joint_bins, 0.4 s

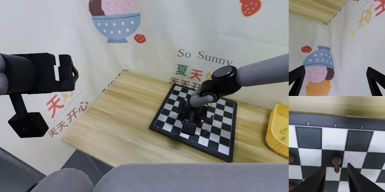R joints 44 148 63 -135 15 -8 -51, 392 -116 50, 0 0 -100, 36 93 0, 31. L joints 52 70 126 -141 6 -67 -68, 322 263 343, 78 0 -62, -4 100 -4, 89. Torso joints 560. Base. Camera 61 60 542, 70 0 -71, 0 -100 0

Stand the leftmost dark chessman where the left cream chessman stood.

129 132 125 129 127 130 133 92 128 128 128 128 128 128 128 252 128 128 128 128
